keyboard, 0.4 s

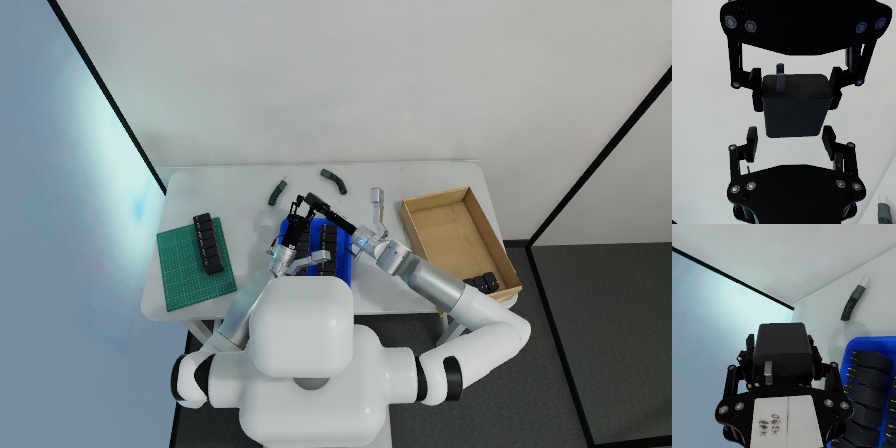R -36 950 647, -72 11 69, 43 85 31, 56. L -84 963 669, 39 -44 81, 42 87 26, 69. Camera 1218, 0 85 53, 100 0 0

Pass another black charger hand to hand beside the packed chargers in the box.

R> d51 f18 s20 i2 q6 l7 x14 L> a23 f17 s24 k2 q1 l3 x1
